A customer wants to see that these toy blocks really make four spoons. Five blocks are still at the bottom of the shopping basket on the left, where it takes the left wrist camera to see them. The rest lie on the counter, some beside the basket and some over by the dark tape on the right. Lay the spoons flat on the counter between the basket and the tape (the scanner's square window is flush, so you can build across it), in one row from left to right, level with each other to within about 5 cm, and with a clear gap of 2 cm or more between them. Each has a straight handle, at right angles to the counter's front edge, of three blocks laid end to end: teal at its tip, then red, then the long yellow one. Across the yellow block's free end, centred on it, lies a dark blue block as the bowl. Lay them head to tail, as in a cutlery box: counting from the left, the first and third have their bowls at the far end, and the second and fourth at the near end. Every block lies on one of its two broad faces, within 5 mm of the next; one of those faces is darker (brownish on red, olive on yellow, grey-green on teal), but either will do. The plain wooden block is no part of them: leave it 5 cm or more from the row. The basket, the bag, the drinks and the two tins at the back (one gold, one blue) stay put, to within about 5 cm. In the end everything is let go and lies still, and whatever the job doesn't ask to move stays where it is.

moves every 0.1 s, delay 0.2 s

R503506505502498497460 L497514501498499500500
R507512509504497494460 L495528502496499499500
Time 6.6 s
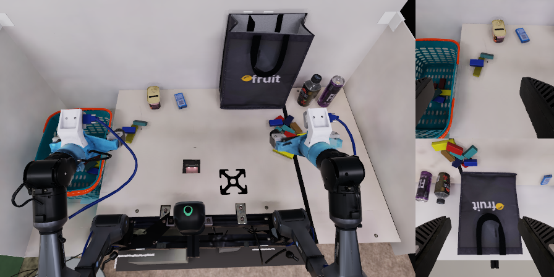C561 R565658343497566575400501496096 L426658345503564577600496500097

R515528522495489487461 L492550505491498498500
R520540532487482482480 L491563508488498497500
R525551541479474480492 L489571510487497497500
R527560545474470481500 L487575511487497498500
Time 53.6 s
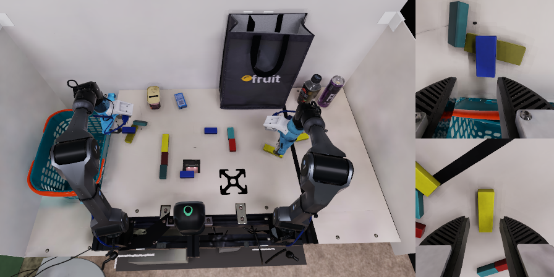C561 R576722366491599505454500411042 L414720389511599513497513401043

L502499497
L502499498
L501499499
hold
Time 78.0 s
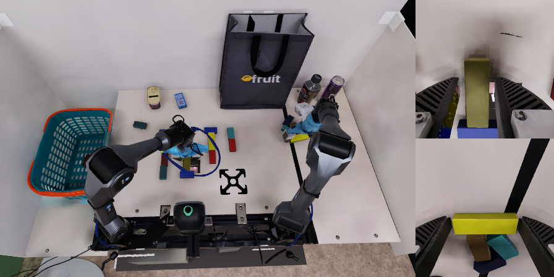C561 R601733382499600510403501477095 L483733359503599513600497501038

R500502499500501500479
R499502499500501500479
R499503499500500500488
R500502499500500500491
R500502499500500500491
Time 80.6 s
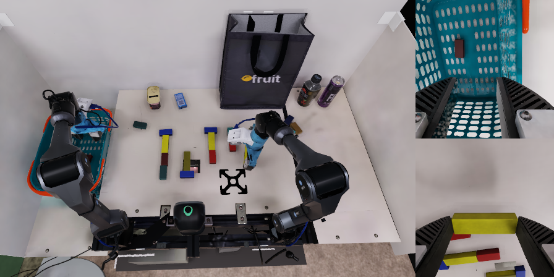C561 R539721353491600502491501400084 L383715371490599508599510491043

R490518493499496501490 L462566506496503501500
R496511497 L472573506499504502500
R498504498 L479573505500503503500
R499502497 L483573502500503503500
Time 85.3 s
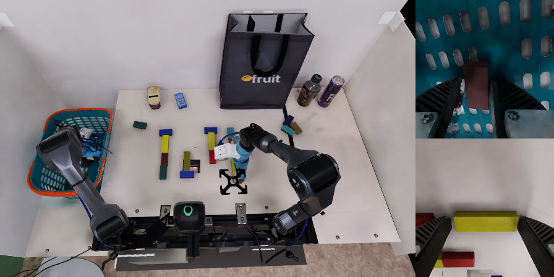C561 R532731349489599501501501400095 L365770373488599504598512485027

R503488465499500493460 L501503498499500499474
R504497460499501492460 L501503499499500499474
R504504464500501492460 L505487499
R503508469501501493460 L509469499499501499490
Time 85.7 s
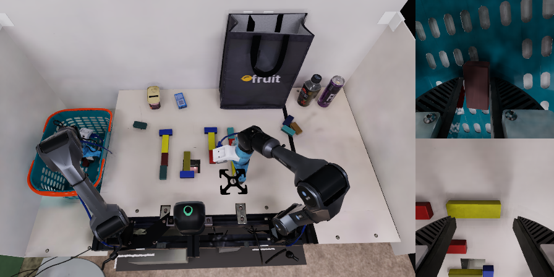C561 R531725340495600502502502400062 L364770372488599503598512485027

R504516483500501495460 L511446497
R505523494500501497472 L513429496499500498490
R502516510501501499488 L516421497499499497490
R499508519502500500500 L518417498499499496490
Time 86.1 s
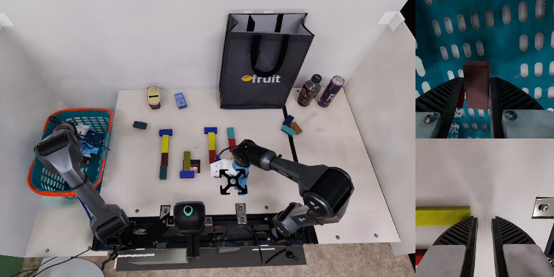C561 R533730332502600501501501400007 L365756372487599504598513486027

R501501522 L522416500500499497490
R501497523501499500500 L527416501502499497490
R501497523 L545428502507499498490
R501497523 L560439503512499499490
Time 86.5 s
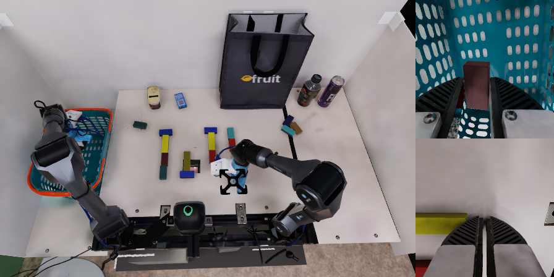C561 R533733337502600501500501400003 L369729372489599504599512488027

R502497515 L576461504510498497490
R501498509 L586480503506498494490
R500483501501502500500 L589495502502497492490
R498468496501505500500 L591501501500497491490
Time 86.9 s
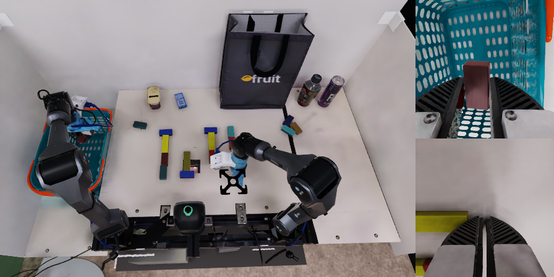C561 R532733342502600501501501400003 L390712375488598515599513491027

R516464513505522498540 L590504500499497491490
R535465531508538496540 L590505499499497491490
R553475548511550495526 L589507498498496492490
R562482556514554495507 L588509499497496492490
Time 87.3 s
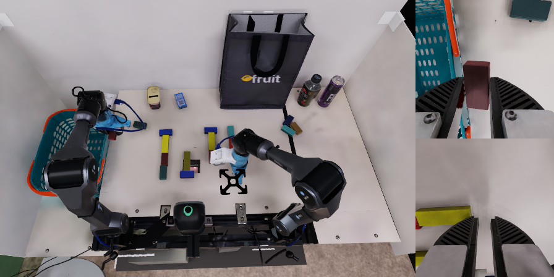C561 R535725345504600504482505402035 L419713377496599516600506493027

R564486559516555497500 L588512499496496492490
R565489560517555499500 L588512501497497493490
R564490562519554501500 L589510502498497492490
R563489564521553502500 L589509503499497492490
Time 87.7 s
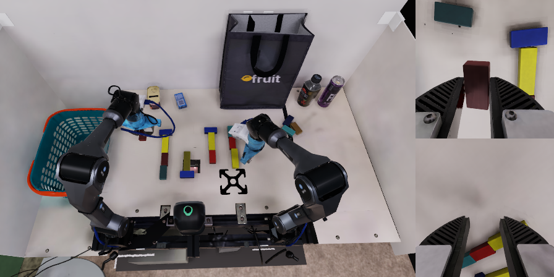C561 R554721362514598513429520432042 L447717378502599514600499496027

R563488565523552504500 L583510502500497492490
R563487564524552505500 L578512501500497493490
R564487564526552507500 L554519495496498497490
R564486563527551508500 L533525490492498502490
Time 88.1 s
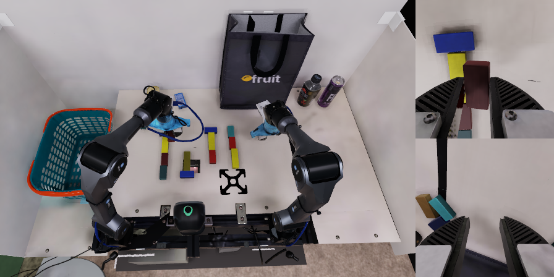C561 R574720385524594525403525498042 L476722379508599513600492500027

R563487561528548510500 L515518491493499502490
R561487559528545510500 L507508493495500502490
R543500542521532507500 L504500495
R527513526513519504500 L505498497
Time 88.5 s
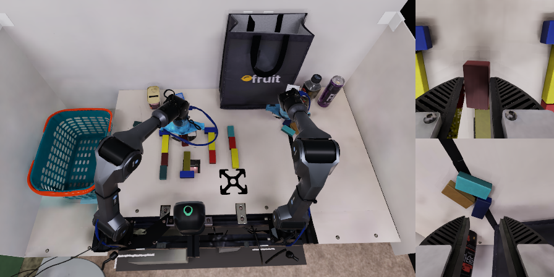C561 R591719405531588536416508554042 L481728378506600508600494501027

R513512513506508501500 L505498497
R507504507503503500500 L505499497
R505498503 L505499497
R505495502 L505499497
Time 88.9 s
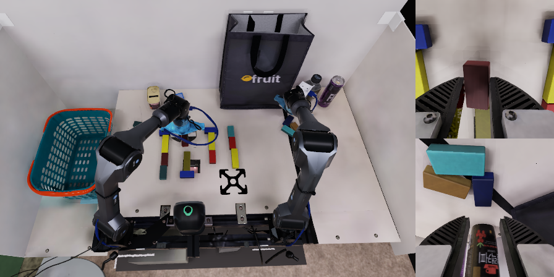C561 R595724410533587538423501564042 L481727378506599508600494501027

R505495502 L504499497
R505495502 L504498497
R505495502 L504499497
R504495502 L503499497
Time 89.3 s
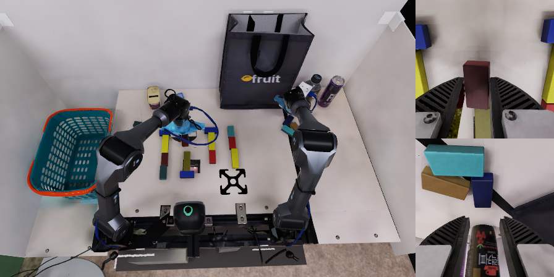C561 R595724410533587538423501564042 L481727378506600508600494501027

R503496502 L503500497
R502496502 L503500497
R501496502 L503500497
R501496502 L503500497
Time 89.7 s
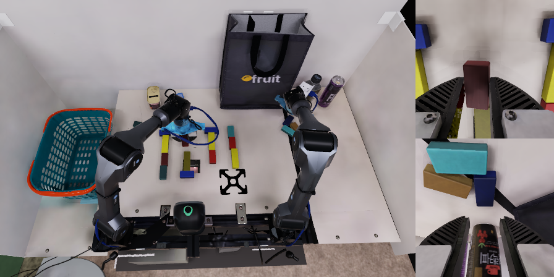C561 R596724410533586538423502564042 L481727378506600508600494501027

R501496502 L503500497
R501496502 L503500498
R500496502 L502499499
R500497502
R500497501
R500497501
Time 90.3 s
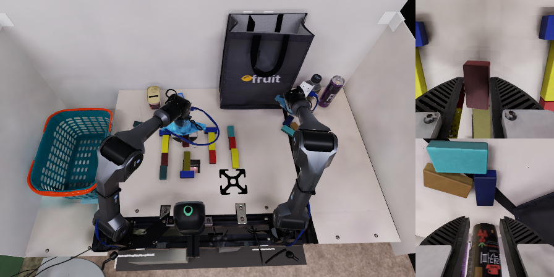C561 R596724410533586538423502564042 L482727377506600507600494501027

R500497501
R500497501
R500497501
R500497501
R500494502494499506500 L500508496499500501490
R500491503487499512500 L500516492497500502490
R498501499481498516500 L501522488495500503490
R494517493478498519500 L500524486494499503490
R493531490483499514500 L500517490496499502490
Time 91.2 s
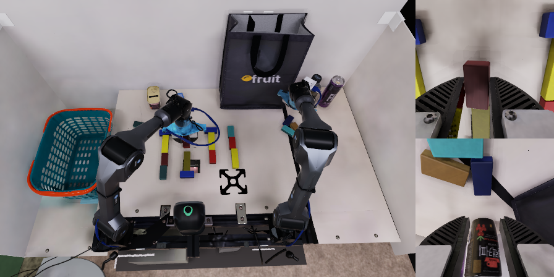C561 R597719413526591532423500564042 L482730376504600504600496501027

R493538490489500509500 L499510494
R495536493494500504500 L499505498500500500514
R497532495496500502500 L500505498500500501513
R498523497 L500505497500500501510
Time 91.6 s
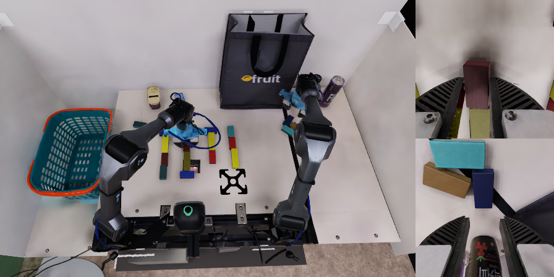C561 R596727411516597519423501564042 L482733373503600501600497501028

R498515497 L500504498
R498509497 L494486501503494498500
R498507496 L489469504506488497500
R498506496498500501460 L470464516507472495506
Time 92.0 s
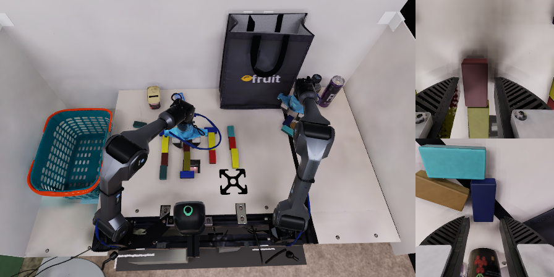C561 R596732411516597518423501563042 L483733373503600501600497502038

R498507496498500501460 L452466527507459495506
R498507496498500501472 L432478534504449495500
R498507496498500501475 L423488536501446496500
R498507496498500501475 L419492536500446495500
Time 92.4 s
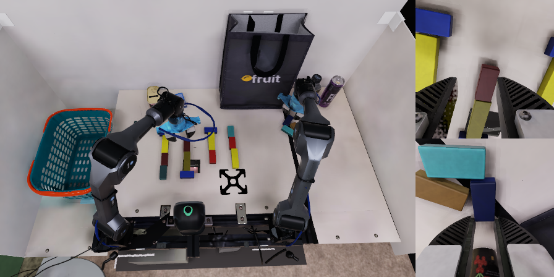C561 R596732411516597518423501563025 L472721381507599512592489539043

R498507496498500501475 L421492536501446494500
R497489495498496501490 L425491537503448493500
R496471495497492501490 L429493536504450492500
R480465478493477500490 L451508525501465495500
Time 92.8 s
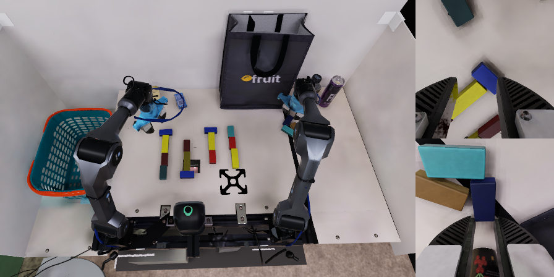C561 R596732411516597518422501563025 L444718393504599517552484584043

R466461464492465500490 L471521514497478497500
R451471452492455500490 L489519506497491499500
R440483445491451501490 L497511504499496499500
R436492442492449502490 L497502504
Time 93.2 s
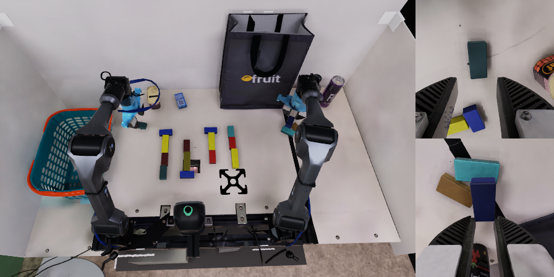C561 R591721401511598514407506536025 L431723398503599515522485596043

R436493442494449502490 L497499505
R437492443496448503490 L497499505
R438491445498449504490 L497499505
R438491445500449505490 L497499505
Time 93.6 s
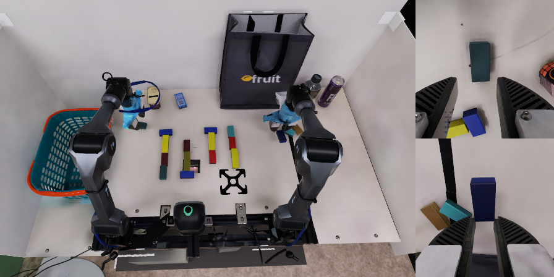C561 R572719379502600507402504479025 L431723398503599514522486597043

R437492444501449505490 L497499505
R437492444502449506490 L498499504
R437492443503449507490 L498500502
R438492442504449507490 L498500501
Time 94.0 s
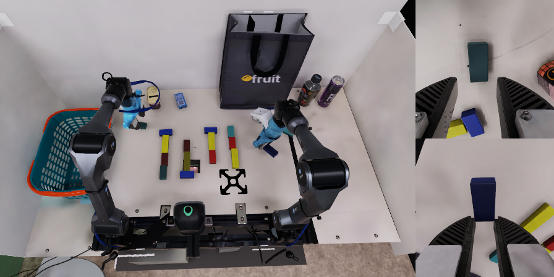C561 R553717358492600504435498424025 L431723398503599516521484596043

R438492441504449508490
R449506454505455508490
R460520468505460507490
R472528489504475505490
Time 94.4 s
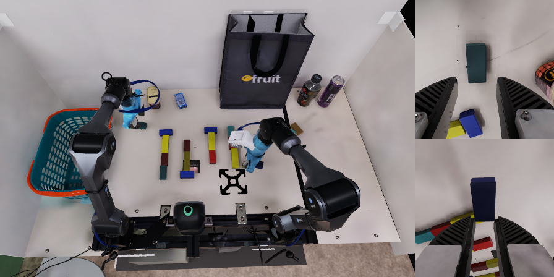C561 R536718341482598501484498401025 L431723399503599516521484596043

R478528505503487504490
R485518508501495503490
R491508504
R494502499
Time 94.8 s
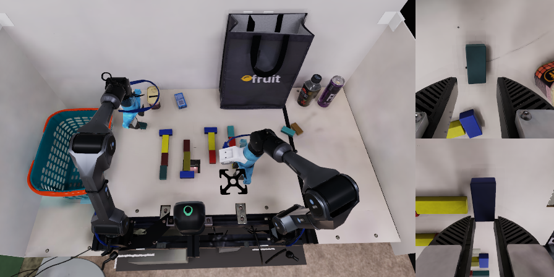C561 R531725342479598500500500400025 L431723399503599516521484596043

R496500498
R496500497
R496500497
R496500497
